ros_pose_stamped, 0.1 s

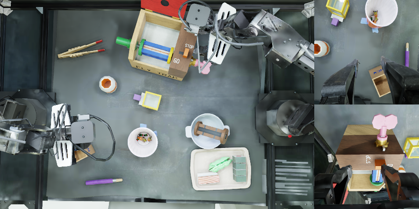R 220 -126 223, 13 40 -91, -96 29 -1, 51. L -48 188 229, 2 -45 -89, -99 -15 5, 35. Camera -8 -1 910, 6 0 -100, 1 -100 0
right_pose: {position: {x: 0.2198, y: -0.1256, z: 0.2226}, orientation: {x: -0.583, y: 0.784, z: 0.126, w: 0.174}}
right_gripper: {position: 0.0513}
left_pose: {position: {x: -0.0478, y: 0.1881, z: 0.2293}, orientation: {x: 0.741, y: -0.631, z: 0.155, w: 0.169}}
left_gripper: {position: 0.0352}

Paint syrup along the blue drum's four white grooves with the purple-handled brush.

right_pose: {position: {x: 0.2195, y: -0.1254, z: 0.2226}, orientation: {x: -0.583, y: 0.783, z: 0.126, w: 0.174}}
right_gripper: {position: 0.0520}
left_pose: {position: {x: -0.0733, y: 0.1871, z: 0.2122}, orientation: {x: 0.740, y: -0.625, z: 0.187, w: 0.164}}
left_gripper: {position: 0.0359}
